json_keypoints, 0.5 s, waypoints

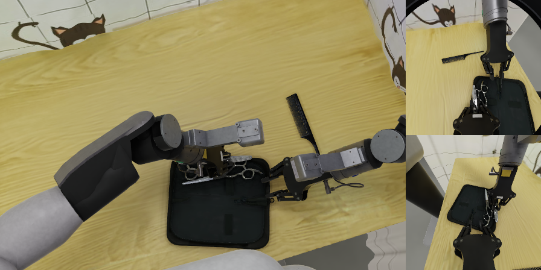R 236 -174 52, 5 79 -61, 100 -6 -1, 25. L 322 -108 30, -9 -50 -86, -98 19 0, 13. Camera 110 9 1078, 26 -8 -96, -29 -96 0
{"right": {"points": [230.1, -268.9, 125.1, 213.5, -172.3, 52.3, 257.9, -175.2, 52.0]}, "left": {"points": [332.8, -48.2, 133.3, 305.6, -104.7, 29.6, 338.4, -110.9, 29.8]}}

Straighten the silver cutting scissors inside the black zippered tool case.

{"right": {"points": [230.3, -269.4, 125.9, 213.1, -173.0, 52.9, 258.6, -175.9, 52.6]}, "left": {"points": [332.9, -46.5, 132.1, 297.7, -102.5, 29.1, 345.2, -111.5, 29.1]}}
